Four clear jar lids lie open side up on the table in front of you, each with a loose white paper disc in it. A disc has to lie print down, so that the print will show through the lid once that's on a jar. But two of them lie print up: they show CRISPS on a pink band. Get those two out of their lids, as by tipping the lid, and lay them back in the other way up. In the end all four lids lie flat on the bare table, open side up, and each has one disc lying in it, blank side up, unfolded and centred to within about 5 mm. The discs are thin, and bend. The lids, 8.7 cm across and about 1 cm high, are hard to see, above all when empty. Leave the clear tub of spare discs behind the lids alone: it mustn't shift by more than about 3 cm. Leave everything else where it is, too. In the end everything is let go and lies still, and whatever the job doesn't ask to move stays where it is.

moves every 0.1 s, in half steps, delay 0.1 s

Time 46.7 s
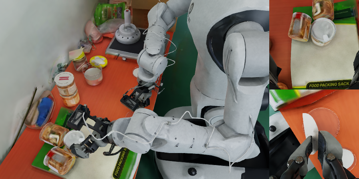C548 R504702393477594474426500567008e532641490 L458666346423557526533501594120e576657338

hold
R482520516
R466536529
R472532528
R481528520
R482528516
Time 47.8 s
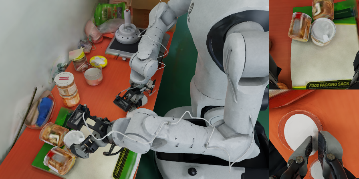C548 R496713400476593474425500567008e534643493 L458666346423557526533501594120e576657338

R502512500
R507510496
R507508496
R505508495
R506510493
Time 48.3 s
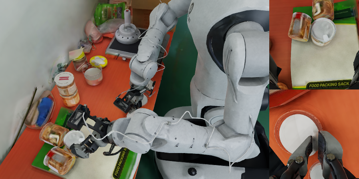C548 R496715400477594474426500567008e535644493 L458666346423557526533501594120e576657338

R505510495
R505508497
R502504499
hold
hold
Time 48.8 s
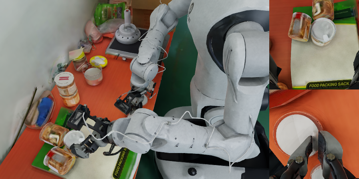C548 R497717400477594474426500567008e536644492 L458666346423557526533501594120e576657338

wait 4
R500500500500500500514
R500500498500500500506
hold
R502500499
R505498497500500500504
R508494494500500500505
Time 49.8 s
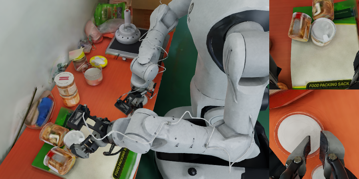C548 R497717399476594474426500567014e536644492 L458666346423557526533501594120e576657338

R514470495500500500536
R517448498500500500533
R517418504500498502540
R518400511500500502538
R509434506500500502528
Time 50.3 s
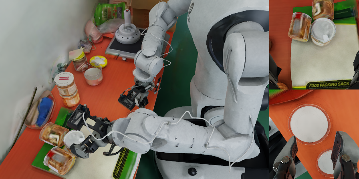C548 R501708399477594474426500567057e534642493 L458666346423557526533501594120e576657338

R500476502500498502512
R499498504
hold
hold
hold
